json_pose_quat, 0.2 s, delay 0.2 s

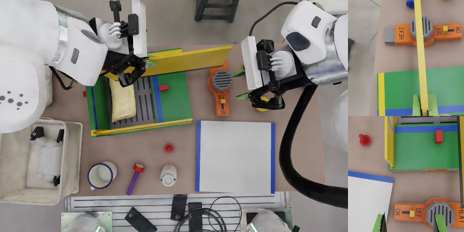R 546 -157 364, -6 44 -89, 99 13 0, 50. L 603 52 378, 8 -60 -80, -99 -12 0, 7. Camera 451 -5 845, 6 1 -100, -2 -100 -1
{"right": {"position": [0.546, -0.157, 0.364], "rotation": [0.174, -0.641, -0.732, -0.151], "gripper": 0.050}, "left": {"position": [0.603, 0.052, 0.378], "rotation": [0.211, 0.710, -0.628, 0.240], "gripper": 0.007}}

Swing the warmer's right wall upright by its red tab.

{"right": {"position": [0.574, -0.120, 0.336], "rotation": [0.142, -0.648, -0.738, -0.124]}, "left": {"position": [0.642, 0.090, 0.378], "rotation": [0.222, 0.707, -0.622, 0.251], "gripper": 0.000}}
